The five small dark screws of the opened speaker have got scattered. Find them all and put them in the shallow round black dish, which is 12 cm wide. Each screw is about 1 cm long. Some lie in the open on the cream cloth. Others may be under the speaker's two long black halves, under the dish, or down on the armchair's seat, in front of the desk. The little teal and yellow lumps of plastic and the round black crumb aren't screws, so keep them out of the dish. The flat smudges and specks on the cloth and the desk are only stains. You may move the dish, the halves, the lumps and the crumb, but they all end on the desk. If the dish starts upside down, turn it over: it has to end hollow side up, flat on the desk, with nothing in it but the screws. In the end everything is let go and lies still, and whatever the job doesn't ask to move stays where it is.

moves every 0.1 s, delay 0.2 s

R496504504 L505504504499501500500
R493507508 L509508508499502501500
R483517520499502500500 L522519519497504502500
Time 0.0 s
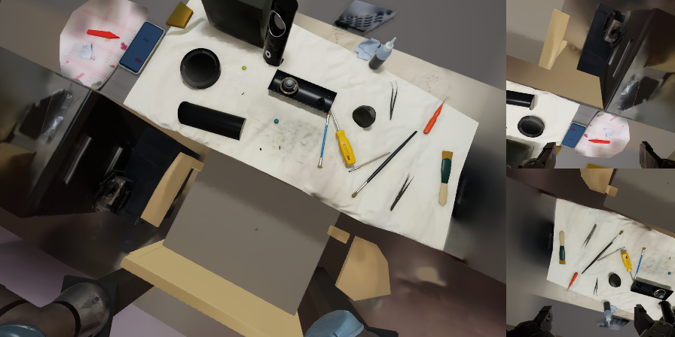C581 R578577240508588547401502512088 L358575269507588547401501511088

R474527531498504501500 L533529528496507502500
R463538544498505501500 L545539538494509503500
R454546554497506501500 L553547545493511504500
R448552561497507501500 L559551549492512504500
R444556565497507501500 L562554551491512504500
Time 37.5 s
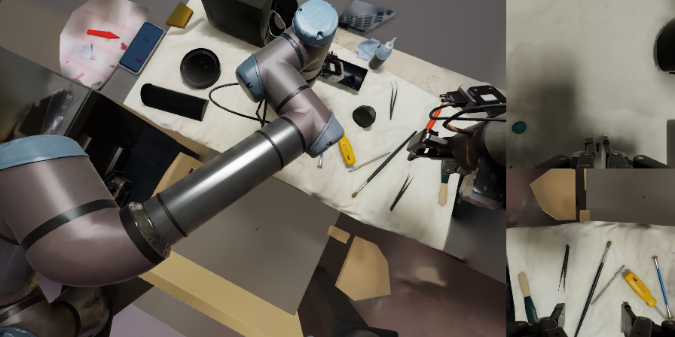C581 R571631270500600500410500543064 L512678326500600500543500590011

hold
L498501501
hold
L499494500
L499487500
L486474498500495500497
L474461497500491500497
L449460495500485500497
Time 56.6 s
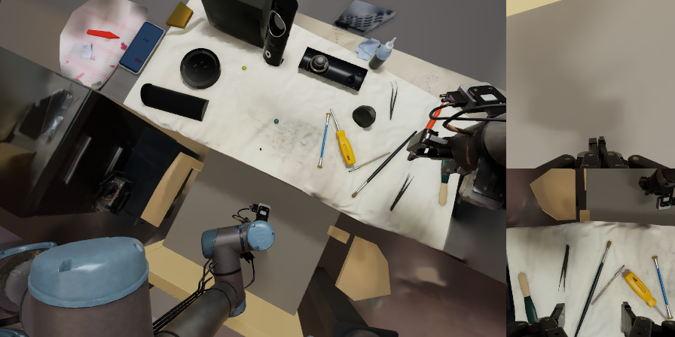C581 R571631270500600500410500543064 L478743220489599491431500573003

L500499500
L500500500
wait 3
L500494500
L500487500
L500467500501500499497
L500450500
L500429500501500498497
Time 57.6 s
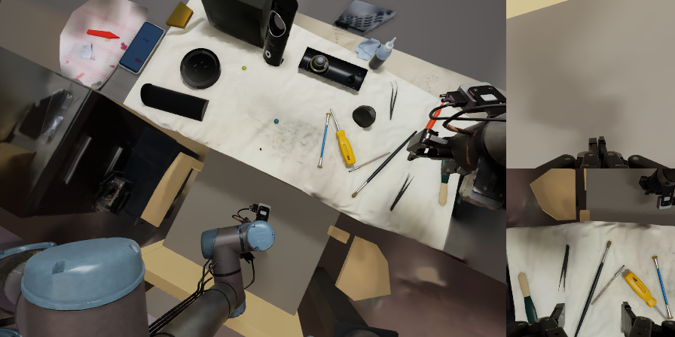C581 R571631270500600500410500543064 L478741220490599491431500573003

L500414500502500498497
L500403500
L499397500502500498497
L499394499502500498497
L499392499502500498497
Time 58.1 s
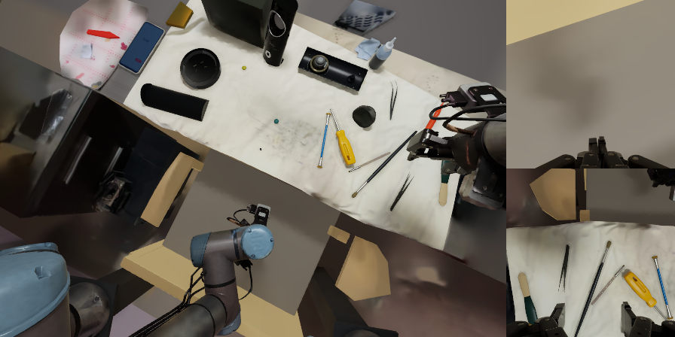C581 R571631270500600500410500543064 L478720220491599492431500573003

L498392499502500497497
L498391500502500497497
L495394511502500497497
L493397521503500497497
L486415544502500498497
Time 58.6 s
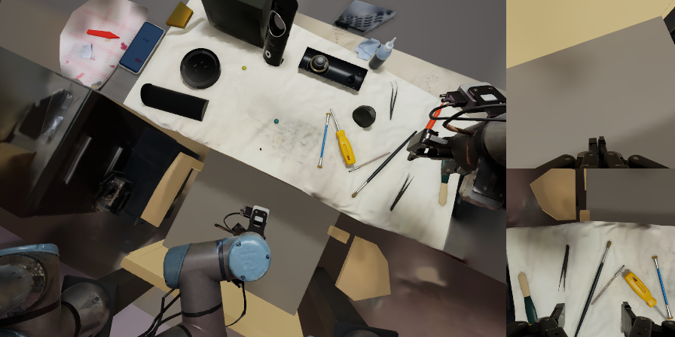C581 R571631270500600500410500543064 L478691220494600494431500573003

L480433564
L476457581502500499497
L472475592
L471488599
L470496602501500499497
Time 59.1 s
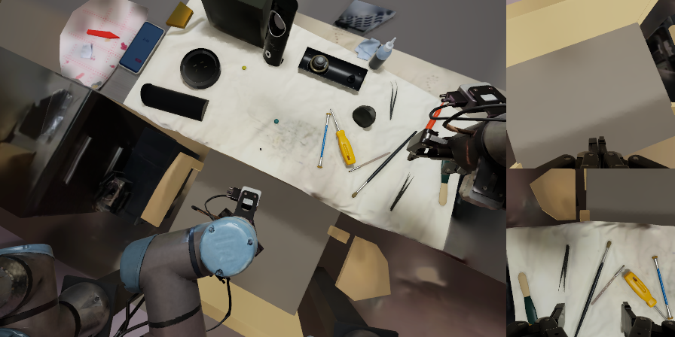C581 R571631270500600500410500543064 L474664235496600496431500573003

L469501603
L468503604
L468504604501500499497
L468505605
L468505605
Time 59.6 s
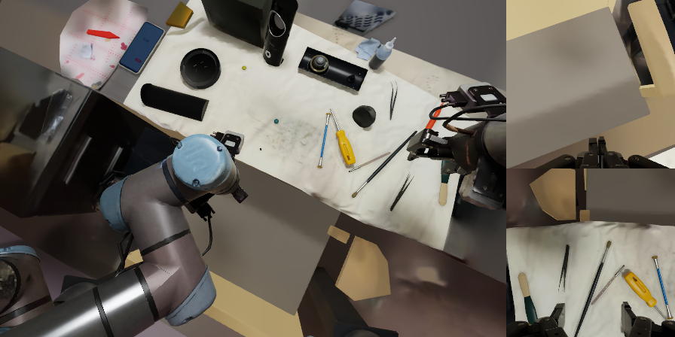C581 R571631270500600500410500543064 L465662265497600497431500572003

L468505605
L468505605501500499497
L468505605
L468506605
L468506604
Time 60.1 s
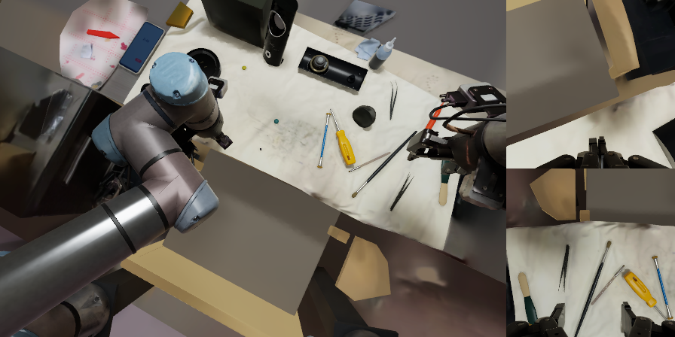C581 R571631270500600500410500543064 L457663293498600498431500572003

L468506604501500499497
L468506604
L471509595
L473513586
L480519562
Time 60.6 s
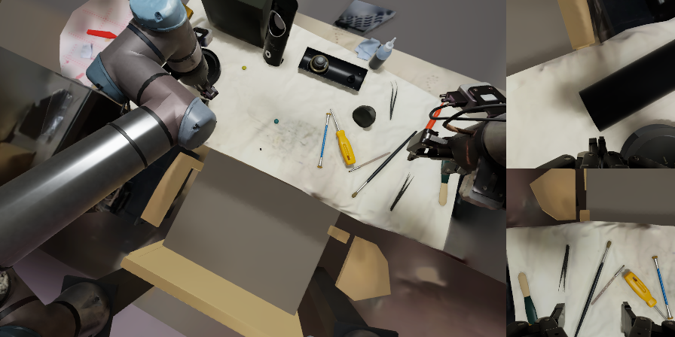C581 R571631270500600500410500543064 L447664328499600499431500572003

L486523542
L492520524
L496515512
L498509506
L499505503
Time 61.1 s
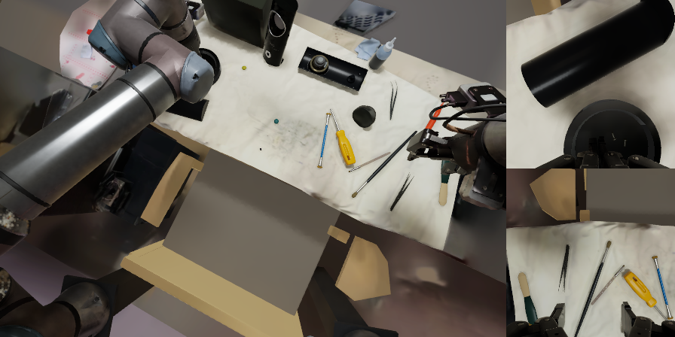C581 R571631270500600500410500543064 L442669346500600500431500572003

L500503501
L500502501
L500502500
hold
hold
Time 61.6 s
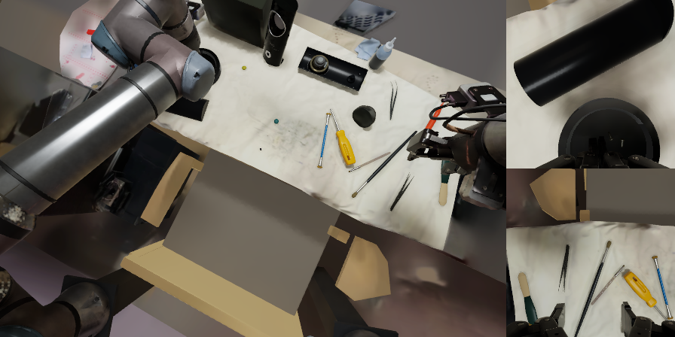C581 R571631270500600500410500543064 L441671347500600500431500572003

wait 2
L500504500
L500508500
L500508500500500500515
L500507500500500500515
L500505500500500500515
L500503500500500500515
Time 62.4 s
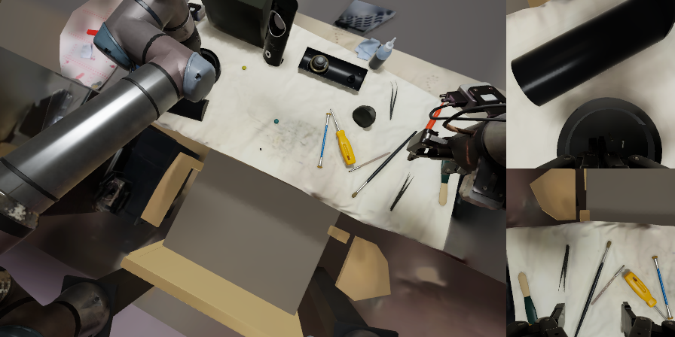C581 R571631270500600500410500543064 L441672347500600500431500572003

L499496499
L499490499
L496474500
L493458501
L477445507501500499515
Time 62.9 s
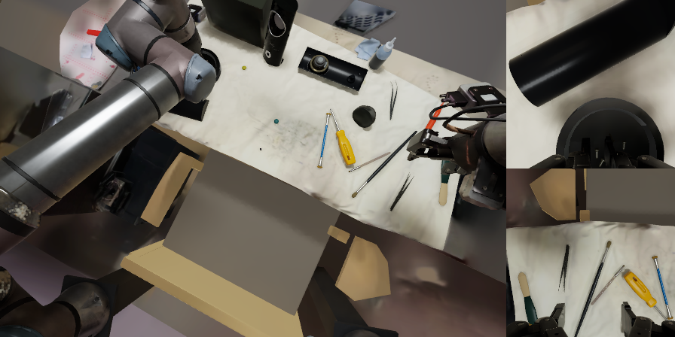C581 R571631270500600500410500543064 L441673347499600499431500572018

L461438511501500499515
L444438515501500499529
L432440517500500500529
L432446517500500500526
L434452516500500500524
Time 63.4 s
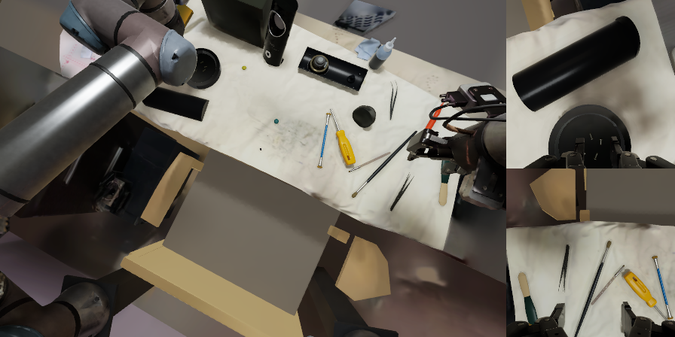C581 R571631270500600500410500543064 L433659349500600500431500572032

L447462513500500500515
L459470510501500500513
L473479507501500500505
L484486504
L491490502
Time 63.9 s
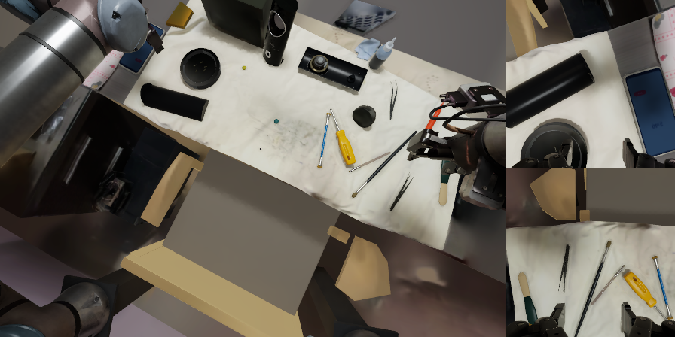C581 R571631270500600500410500543064 L415647353500600499431500572058

L496493501
L498494501
L499495500
L500495500
L500496500
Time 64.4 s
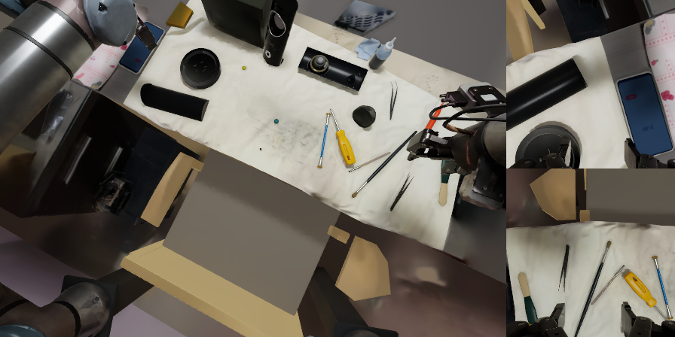C581 R571631270500600500410500543064 L412645354499600500431500572060

L500498500
hold
hold
hold
hold
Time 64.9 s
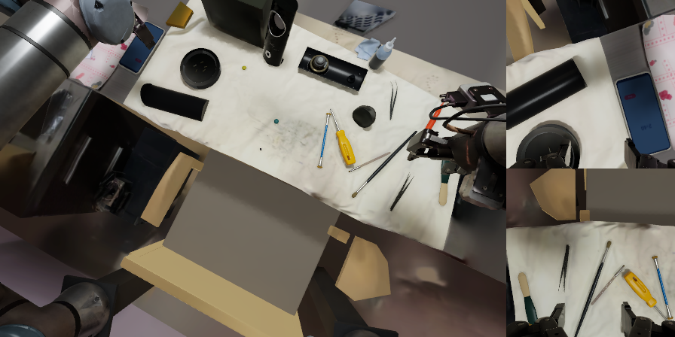C581 R571631270500600500410500543064 L412643354500600500431500572060

hold
hold
hold
hold
hold
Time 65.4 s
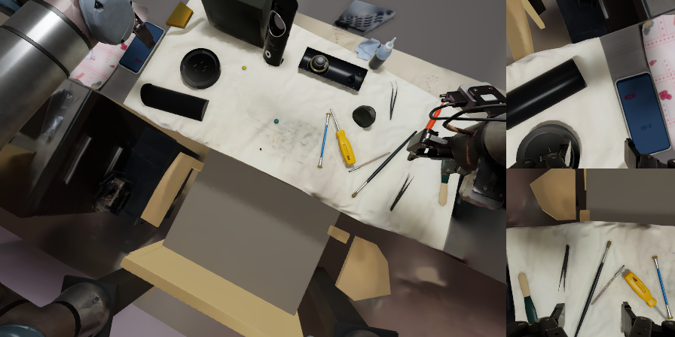C581 R571631270500600500410500543064 L412643354500600500431500572060

hold
hold
hold
hold
hold
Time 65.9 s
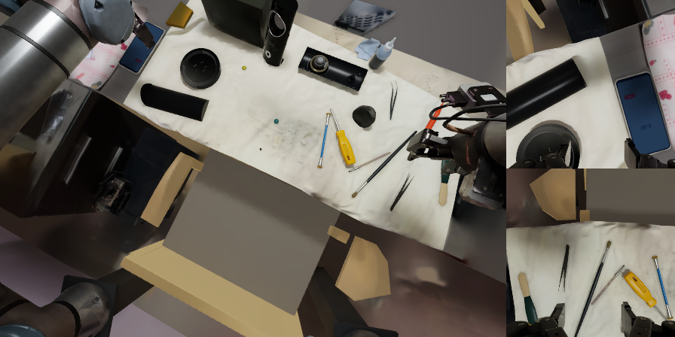C581 R571631270500600500410500543064 L412643354500600500431500572060

done
